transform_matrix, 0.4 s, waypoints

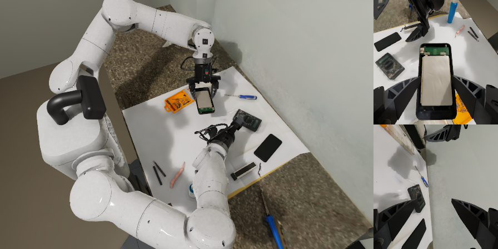R 530 -75 145, 81 54 -23, 32 -9 94, 80. L 463 101 150, -14 -46 -88, -96 29 1, 75. Camera 147 -402 919, 21 46 -86, 91 -42 0
right matrix: -0.482 0.325 0.814 0.530 0.840 -0.094 0.535 -0.075 0.250 0.941 -0.227 0.145; gripper: 0.080
left matrix: -0.247 -0.959 -0.143 0.463 -0.840 0.285 -0.462 0.101 0.484 0.006 -0.875 0.150; gripper: 0.075

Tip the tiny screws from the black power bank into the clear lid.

right matrix: -0.741 0.141 0.656 0.490 0.667 0.044 0.744 0.024 0.076 0.989 -0.127 0.146
left matrix: -0.246 -0.959 -0.143 0.463 -0.840 0.284 -0.462 0.101 0.484 0.006 -0.875 0.150; gripper: 0.034
